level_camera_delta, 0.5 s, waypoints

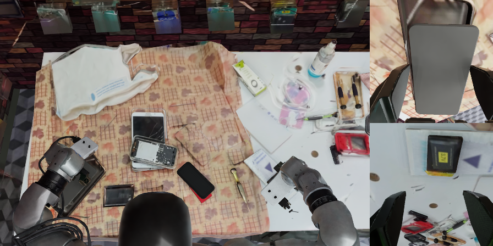R 291 927 242, 22 97 15, -63 3 77, 57. L -300 969 261, 1 100 -1, 80 -2 -60, 64. Camera 1027, 0 92 40, 100 0 0

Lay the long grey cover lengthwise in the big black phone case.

R500500500500500501499 L499513503501499499460
